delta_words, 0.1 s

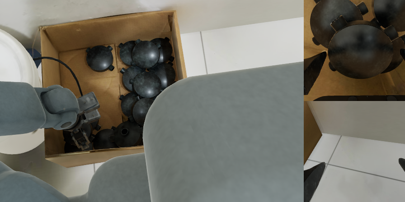R 365 1008 329, -32 57 76, 92 -1 40, 101. L -224 1155 194, -2 100 -2, 46 -1 -89, 100. Camera 1245, 0 97 24, 100 0 0

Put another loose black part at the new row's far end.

L left 6 down 12 away 1 tipleft 1 close 2
